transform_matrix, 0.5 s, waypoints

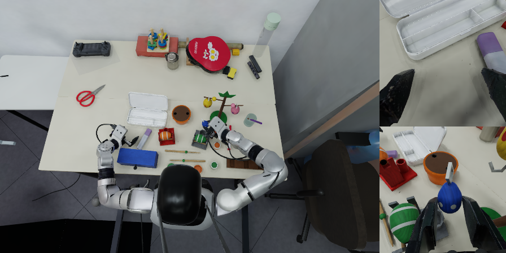R 341 -74 123, 53 69 -49, 82 -56 9, 29. L 312 299 36, 71 -40 -58, -53 -84 -7, 83. Camera -5 -18 1004, 35 2 -94, 6 -100 0
right matrix: 0.211 0.821 0.531 0.341 0.446 -0.564 0.695 -0.074 0.870 0.090 -0.486 0.123; gripper: 0.029
left matrix: 0.465 -0.534 0.706 0.312 -0.361 -0.843 -0.399 0.299 0.808 -0.069 -0.585 0.036; gripper: 0.083

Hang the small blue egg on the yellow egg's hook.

right matrix: 0.267 0.624 0.734 0.393 0.177 -0.781 0.599 -0.050 0.947 -0.030 -0.319 0.114; gripper: 0.000
left matrix: 0.465 -0.534 0.706 0.312 -0.360 -0.843 -0.400 0.299 0.809 -0.069 -0.584 0.036
